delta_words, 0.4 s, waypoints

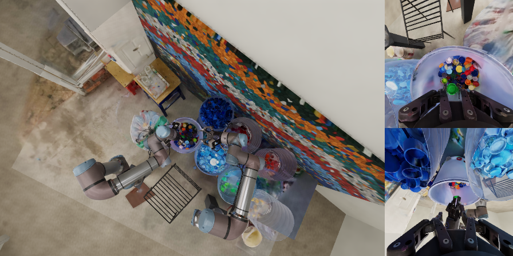R 52 1216 60, -83 54 13, -5 15 -99, 56. L -85 1343 48, 33 94 -8, -63 28 73, 28. Camera 1569, 0 100 9, 100 0 0

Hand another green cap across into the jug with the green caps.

R left 30 up 1 away 1 tipaway 2 ccw 4 tipleft 2 close 1 L right 23 up 72 away 7 tipnear 18 ccw 22 tipright 18 close 28
